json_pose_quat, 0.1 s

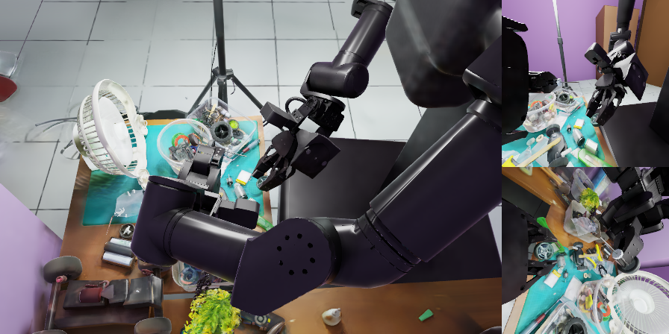R 261 1 73, 67 41 -62, 29 -91 -29, 38. L 360 -13 182, -31 -90 -31, 13 28 -95, 1. Camera 318 470 889, -3 -53 -85, -100 6 0
{"right": {"position": [0.261, 0.001, 0.073], "rotation": [0.197, -0.896, -0.078, -0.389], "gripper": 0.038}, "left": {"position": [0.360, -0.013, 0.182], "rotation": [0.088, -0.147, -0.796, 0.580], "gripper": 0.001}}

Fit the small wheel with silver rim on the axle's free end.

{"right": {"position": [0.265, 0.003, 0.098], "rotation": [0.234, -0.909, -0.038, -0.342], "gripper": 0.000}, "left": {"position": [0.360, -0.013, 0.183], "gripper": 0.000}}
